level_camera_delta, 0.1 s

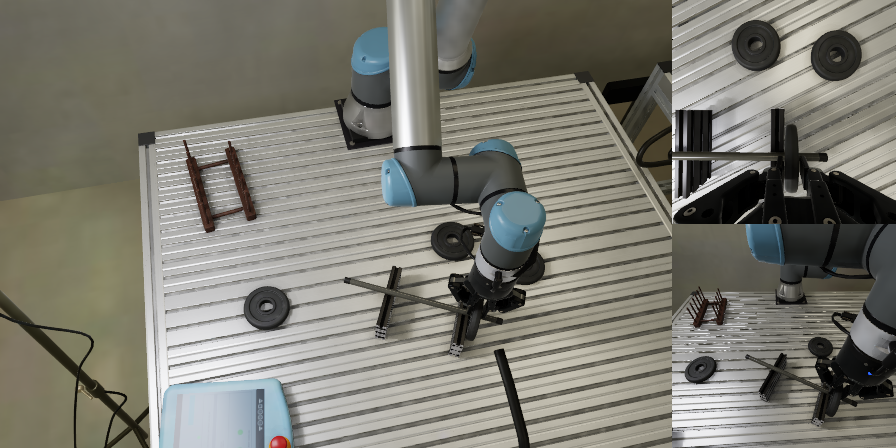R 260 1032 483, -1 100 0, 96 1 -28, 25. Camera 1126, 0 84 55, 100 0 0

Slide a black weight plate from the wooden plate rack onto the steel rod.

R500502501500500500507
